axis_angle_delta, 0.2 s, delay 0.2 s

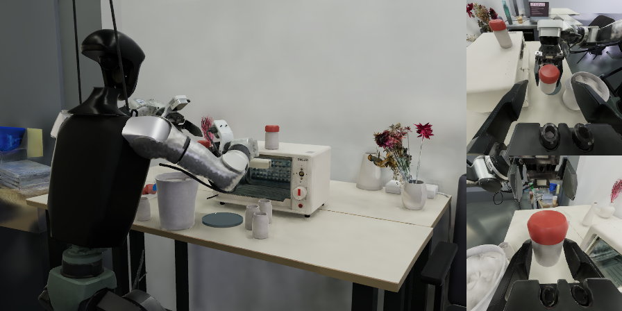R 323 -42 168, 14 97 -21, 99 -15 -2, 41. L 326 1 226, -8 -91 -41, -100 7 2, 64. Camera -730 -816 412, 83 53 -18, 54 -84 0

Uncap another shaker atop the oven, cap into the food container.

right position: 0.0 0.0 0.0; rotation: 0.12 -0.19 0.97 0.1; gripper: 3.0
left position: -0.4 -4.1 -2.1; rotation: 0.93 0.21 0.30 0.2; gripper: 6.5
